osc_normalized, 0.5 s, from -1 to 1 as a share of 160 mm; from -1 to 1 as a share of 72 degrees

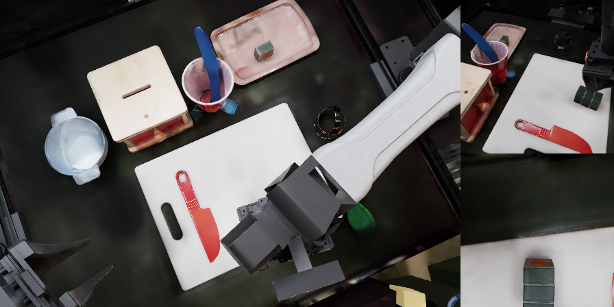R -134 -60 108, -26 4 -96, 11 99 1, 72. L -90 202 246, 30 -82 -49, -94 -35 1, 45. Camera -117 14 735, 17 -8 -98, -40 -92 0

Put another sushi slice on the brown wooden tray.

[-0.170, 0.033, -0.330, 0.004, 0.001, -0.010, -0.90, 0.000, 0.000, 0.000, 0.000, 0.000, 0.000, -0.20]
